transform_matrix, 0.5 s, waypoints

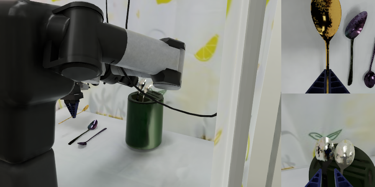R 465 -98 263, 91 -6 -42, -11 -99 -8, 21. L 439 207 69, -7 -18 -98, -4 -98 19, 5. Camera -531 -649 634, 83 44 -34, 47 -88 0
right matrix: 0.411 -0.107 0.905 0.465 -0.120 -0.991 -0.062 -0.098 0.904 -0.083 -0.420 0.263; gripper: 0.021
left matrix: 0.997 -0.037 -0.067 0.439 -0.049 -0.982 -0.184 0.207 -0.059 0.187 -0.981 0.069; gripper: 0.005

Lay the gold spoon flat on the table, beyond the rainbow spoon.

right matrix: 0.343 -0.187 0.920 0.457 -0.085 -0.982 -0.168 -0.109 0.935 -0.020 -0.353 0.239; gripper: 0.022
left matrix: 0.998 -0.014 -0.054 0.438 -0.017 -0.998 -0.068 0.233 -0.053 0.069 -0.996 0.055; gripper: 0.000
